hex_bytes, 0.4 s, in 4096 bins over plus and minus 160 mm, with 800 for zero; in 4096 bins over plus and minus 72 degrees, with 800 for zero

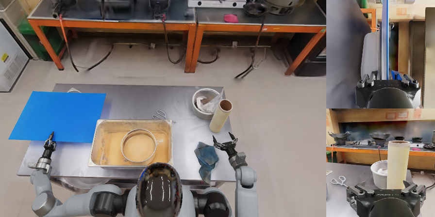R 355 1082 508, -20 28 94, 98 -1 21, 102. L -769 1222 571, 2 0 100, 0 -100 0, 40. Camera 1304, 0 84 54, 100 0 0

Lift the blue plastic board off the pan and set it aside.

8008008008008008000007FB7F87F68027F77FFFFF
